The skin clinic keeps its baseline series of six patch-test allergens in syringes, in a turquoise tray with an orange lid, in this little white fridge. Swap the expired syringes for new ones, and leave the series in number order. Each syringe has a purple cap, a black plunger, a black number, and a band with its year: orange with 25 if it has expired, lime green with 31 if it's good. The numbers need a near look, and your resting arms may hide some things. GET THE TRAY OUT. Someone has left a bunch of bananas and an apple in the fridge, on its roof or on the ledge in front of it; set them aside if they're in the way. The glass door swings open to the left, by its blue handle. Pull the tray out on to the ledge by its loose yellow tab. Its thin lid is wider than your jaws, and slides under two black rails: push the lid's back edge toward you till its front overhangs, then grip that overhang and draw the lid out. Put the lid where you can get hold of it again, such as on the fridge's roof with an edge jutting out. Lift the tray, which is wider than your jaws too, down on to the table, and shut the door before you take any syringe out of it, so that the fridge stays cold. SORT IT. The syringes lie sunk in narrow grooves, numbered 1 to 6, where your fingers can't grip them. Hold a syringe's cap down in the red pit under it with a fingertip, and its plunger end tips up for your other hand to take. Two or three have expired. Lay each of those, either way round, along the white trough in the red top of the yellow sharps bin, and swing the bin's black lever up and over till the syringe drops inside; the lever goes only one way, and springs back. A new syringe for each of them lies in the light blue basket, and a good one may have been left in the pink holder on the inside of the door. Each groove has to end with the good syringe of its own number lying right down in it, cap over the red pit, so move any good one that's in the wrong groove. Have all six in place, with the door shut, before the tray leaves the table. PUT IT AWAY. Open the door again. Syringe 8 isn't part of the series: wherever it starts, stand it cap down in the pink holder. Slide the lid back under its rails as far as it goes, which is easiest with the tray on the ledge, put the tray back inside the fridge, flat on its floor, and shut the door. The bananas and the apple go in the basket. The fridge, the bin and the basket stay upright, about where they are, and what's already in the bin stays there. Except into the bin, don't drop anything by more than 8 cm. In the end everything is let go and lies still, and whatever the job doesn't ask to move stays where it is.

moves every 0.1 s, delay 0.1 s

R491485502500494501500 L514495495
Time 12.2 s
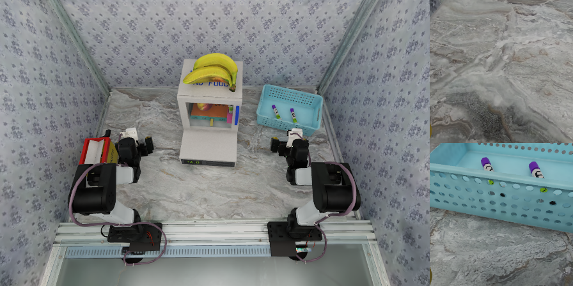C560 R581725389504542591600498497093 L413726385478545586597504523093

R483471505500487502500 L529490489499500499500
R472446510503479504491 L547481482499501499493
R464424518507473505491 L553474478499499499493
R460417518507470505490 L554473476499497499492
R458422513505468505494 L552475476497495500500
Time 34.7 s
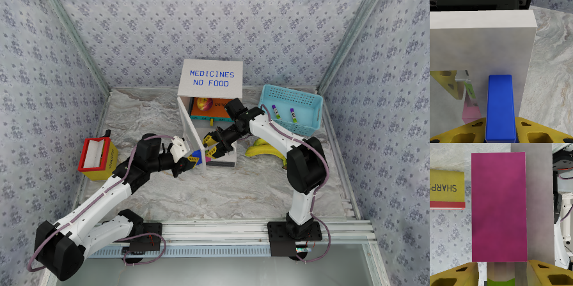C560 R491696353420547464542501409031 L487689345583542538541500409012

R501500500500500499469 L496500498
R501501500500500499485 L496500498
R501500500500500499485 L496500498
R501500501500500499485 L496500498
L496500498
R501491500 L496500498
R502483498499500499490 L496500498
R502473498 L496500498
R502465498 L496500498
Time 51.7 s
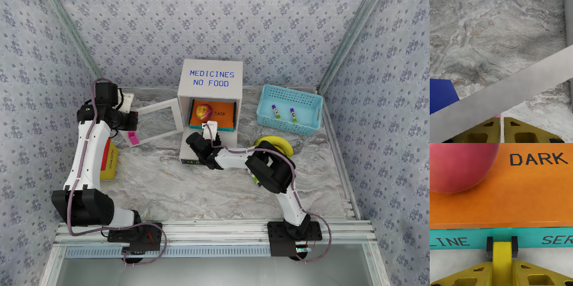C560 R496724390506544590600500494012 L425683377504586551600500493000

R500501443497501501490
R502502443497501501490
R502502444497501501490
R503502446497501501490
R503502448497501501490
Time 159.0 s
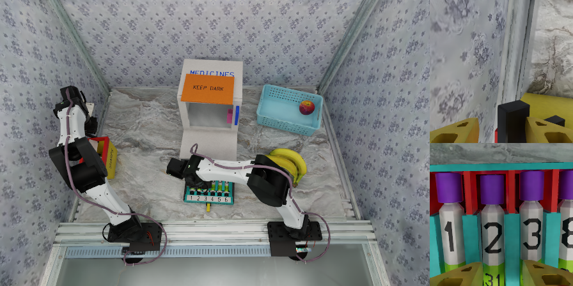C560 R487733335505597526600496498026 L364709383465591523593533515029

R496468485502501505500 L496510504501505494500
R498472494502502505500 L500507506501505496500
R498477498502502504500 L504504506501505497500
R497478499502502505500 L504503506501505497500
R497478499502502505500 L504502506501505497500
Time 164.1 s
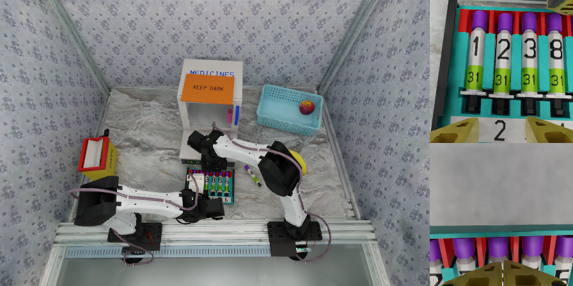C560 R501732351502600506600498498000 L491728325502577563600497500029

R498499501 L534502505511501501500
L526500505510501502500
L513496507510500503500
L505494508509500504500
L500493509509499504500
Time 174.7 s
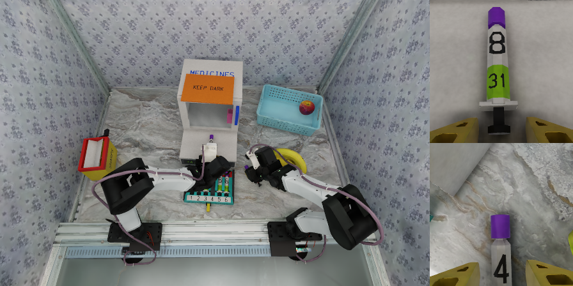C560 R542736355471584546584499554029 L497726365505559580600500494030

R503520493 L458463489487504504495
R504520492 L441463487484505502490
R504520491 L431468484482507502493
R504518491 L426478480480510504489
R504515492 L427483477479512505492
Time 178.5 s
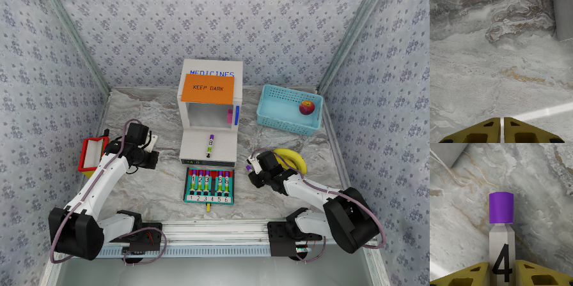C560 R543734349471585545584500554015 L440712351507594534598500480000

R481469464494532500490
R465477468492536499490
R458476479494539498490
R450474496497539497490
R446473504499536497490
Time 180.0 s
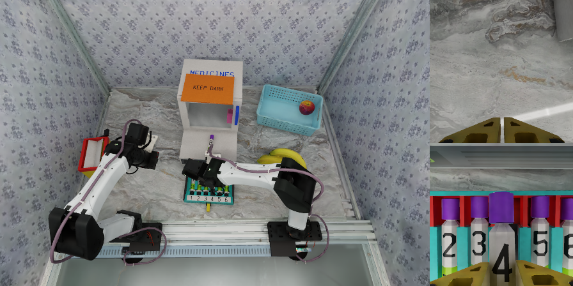C560 R500729341499592540600501499015 L440712351507594534598500480000

R503503502504502498490
R503501502504502498490
R504502502504502497490
R505502502504502497490
R505502501503502497490
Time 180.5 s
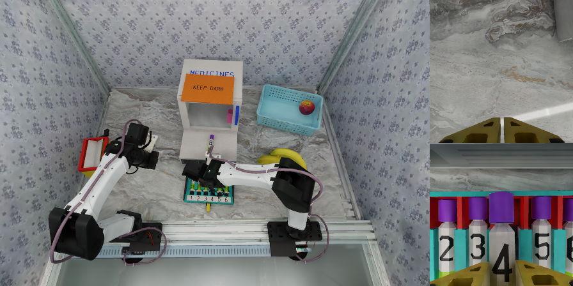C560 R500729341499591542600501499015 L440712351507594534598500480000

R504502501502502498490
R503501501
R502501500
hold
hold
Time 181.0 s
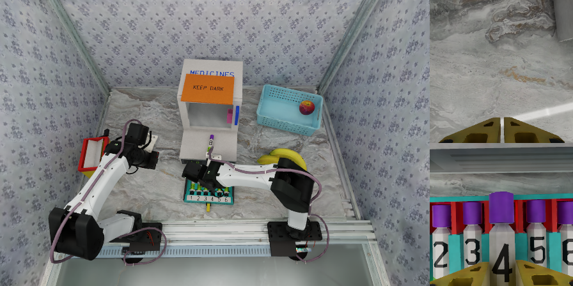C560 R500730342501590544600500497015 L440712351507594534598500480000

hold
R500504498
R499509498
R500511497
R500512497
R498507499
R497502500
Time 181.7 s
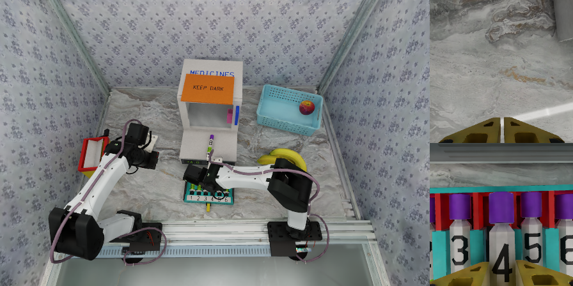C560 R502734340503590543600498497015 L440712351507594534598500480000

R495501502
R495503502
R496505501
R498506501
R499504502
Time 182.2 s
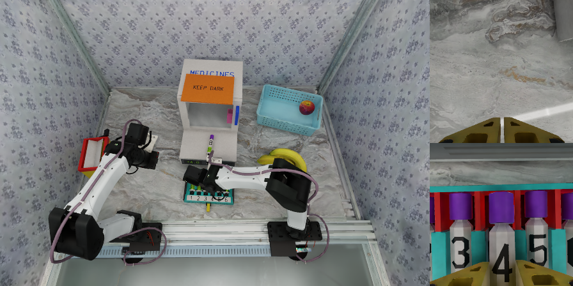C560 R501735341502590543600499497015 L440712351507594534598500480000

R498502504
R498501504
R499501504
R499500503
R500500503
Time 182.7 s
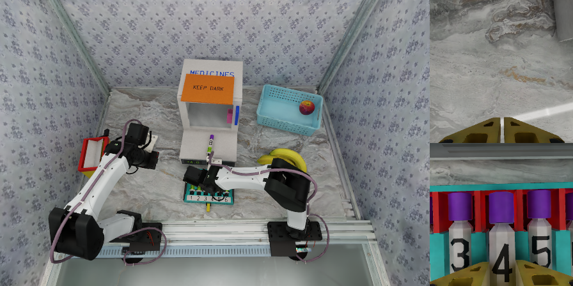C560 R501736341502590543600500497015 L440712351507594534598500480000

R500500503
R500500503
R500500503
hold
hold
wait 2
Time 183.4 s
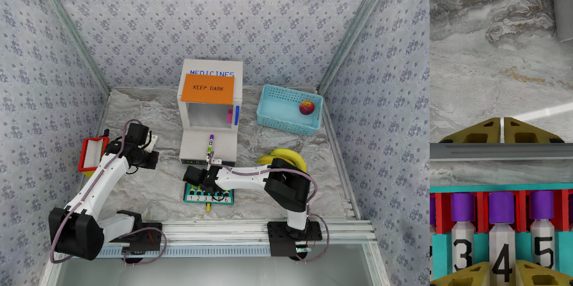C560 R501736341501590544600500497015 L440712351507594534598500480000

R500500501499499499514
R500499500
hold
R499499499500499500488
R498499500500500501489
R498498500500500501494
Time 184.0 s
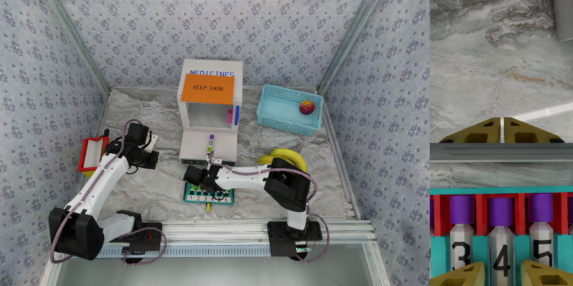C560 R501736341501590544600500498017 L440712351507594534598500480000

R499498499
R499498499
R498498499
R498498500
R498497500
R498497500
R500487496499500500500
R502477492
R500469481499501500509
R499465472500501501509
R497466469500501502507
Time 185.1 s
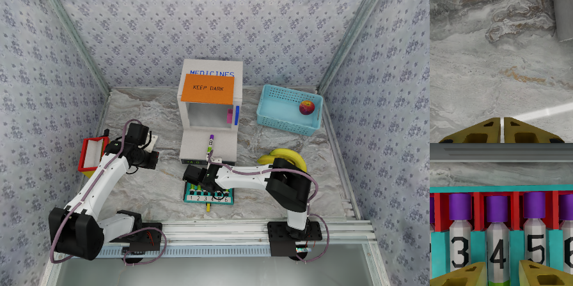C560 R501732338502590543600498498025 L440712351507594534598500480000

R499472473501501502500
R503480485
R505485492501503501500
R503486496501503501500
R502486497501502502500
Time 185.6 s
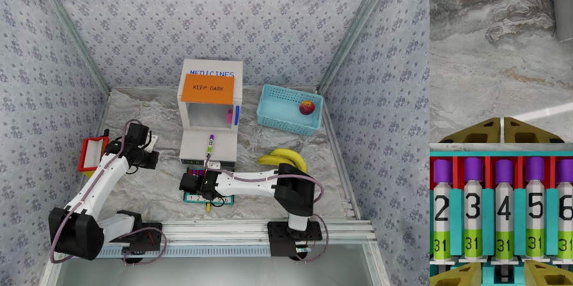C560 R500728332502591542600498499027 L440712351507594534598500480000

R501486498501501502500
R500486498502501502500
R500488498
R499492499
R501497500
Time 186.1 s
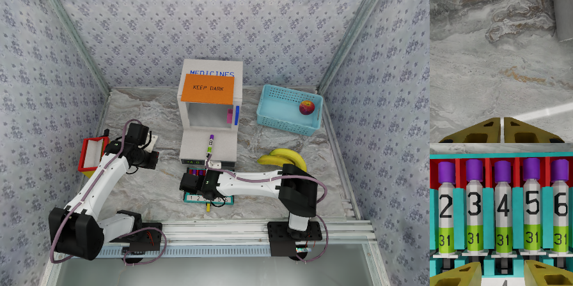C560 R500725331500591543600501498027 L440712351507594534598500480000

R501500502
R501500502
hold
hold
hold
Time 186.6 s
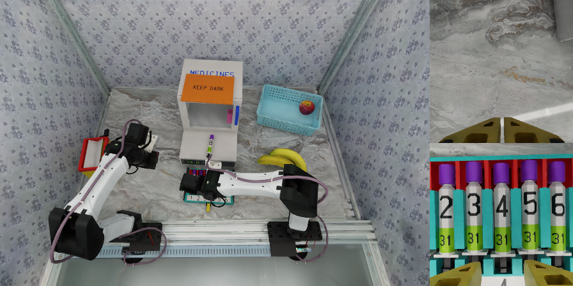C560 R500725332501590544600500498027 L440712351507594534598500480000

hold
R498496520501498499500
R497490540503496498500
R495484564505497498500
R497485580506497497500
R497490581506497495500
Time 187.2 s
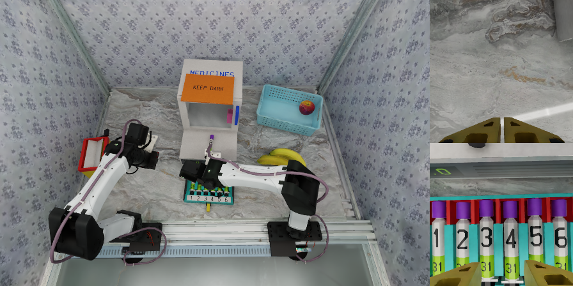C560 R499717347499588548600504496027 L440712351507594534598500480000

R497496575505497495500
R496499563504497495500
R495500555503497496500
R496502544502497497500
R497506535501498497500
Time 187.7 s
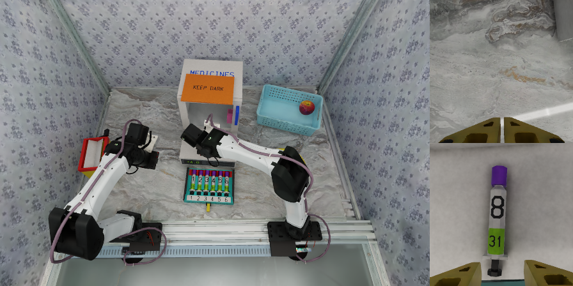C560 R497710373500584554600503494027 L440712351507594534598500480000

R499511522500498496500
R499514513499498496500
R501515508498498496500
R501515507498498496500
R501514507499498497500
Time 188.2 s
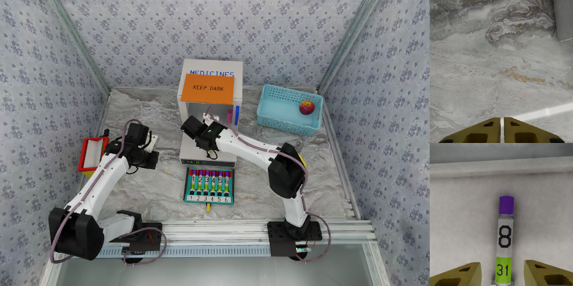C560 R496710375501584555600503495027 L440712351507594534598500480000

R500515507499498497500
R500513506
R499509505
R498504504
R498500502
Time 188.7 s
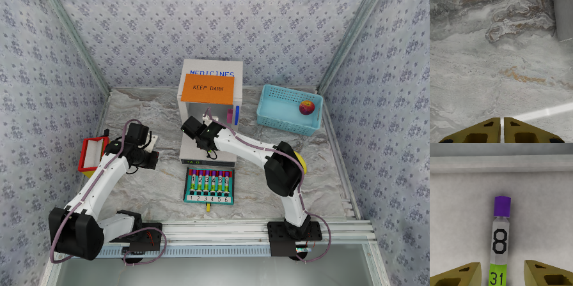C560 R497713377503584554600499496027 L440712351507594534598500480000

hold
hold
hold
R502502498
R502502498
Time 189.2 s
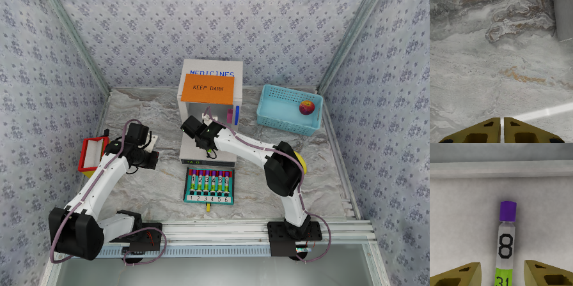C560 R496713377501584555600501497027 L440712351507594534598500480000

R502502498
R501500498
R501499499
hold
R499509501499505500500
R497518504500508501500
R496523504500509501500
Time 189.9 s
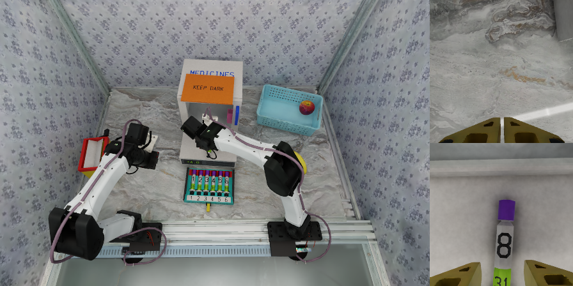C560 R496716377503584554600500494027 L440712351507594534598500480000

R496525504500507501500
R497519503501505501500
R498515501502504501500
R499514500501503500500
R500515499501503500500
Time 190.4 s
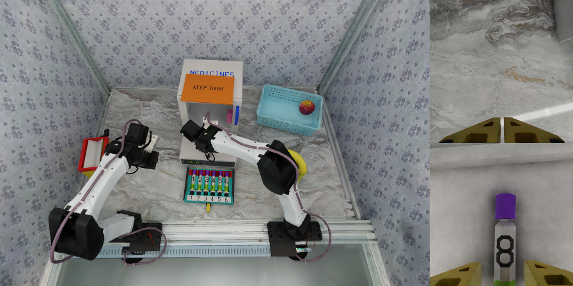C560 R496721378505585553600500491027 L440712351507594534598500480000

R500515499
R500515498
R499510499
R498506500
R498504501
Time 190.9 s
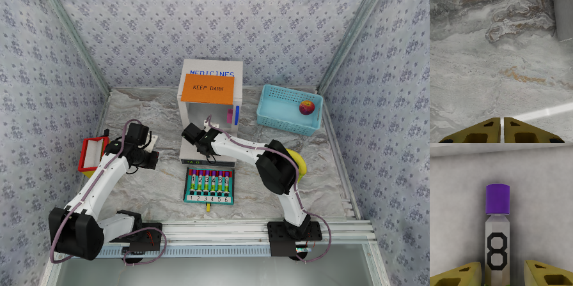C560 R497724377505585553599500490027 L440712351507594534598500480000

R498504501
R499504500
R499504500
R499504500
R500504500
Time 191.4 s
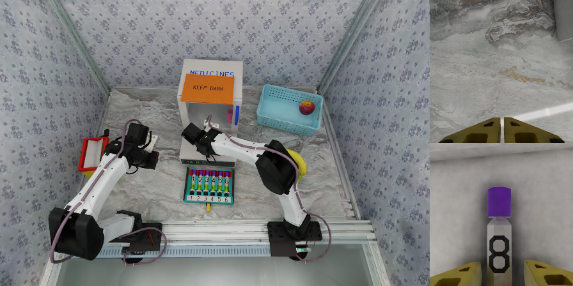C560 R497725378506584554599501488027 L440712351507594534598500480000

R500503500
hold
hold
hold
R499500499500499500473
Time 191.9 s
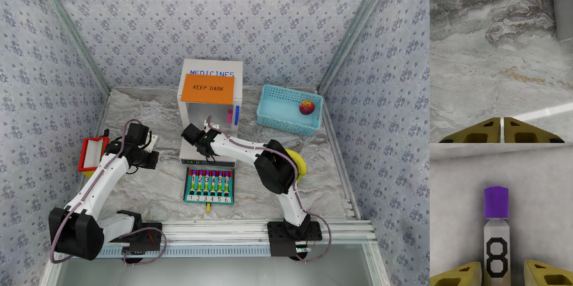C560 R497725378507584554599500487021 L440712351507594534598500480000

R499500499500499500473
R499500499500499500485
R499500499500499499486
R499500499499499499486
hold
R500486499
R500471498
R509459492500496499490 L516493508505495499514
